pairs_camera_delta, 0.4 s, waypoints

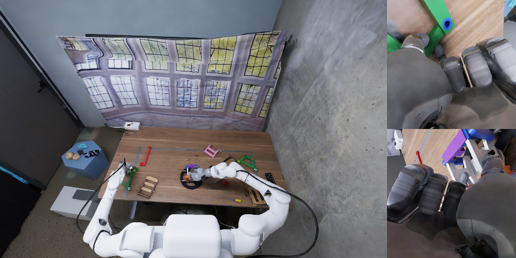R 20 328 1243, -6 -8 99, 100 -6 5, 31, tips -54 -148 232, -51 -188 233, -23 -147 130, -4 -151 127, 16 -156 123. L -543 366 1363, -42 67 61, -24 -73 64, 14, tips -65 154 221, -65 176 221, -30 149 127, -9 149 125, 11 154 120. Camera 1293, 1 -65 -76

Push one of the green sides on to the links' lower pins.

R: position x=+0 y=+0 z=+0 grip=-1 ring ring_x=+0 ring_y=+0 ring_z=+0 | L: position x=+1 y=-9 z=-11 grip=-14 thumb thumb_x=+0 thumb_y=+0 thumb_z=+0 index index_x=+0 index_y=+0 index_z=+0
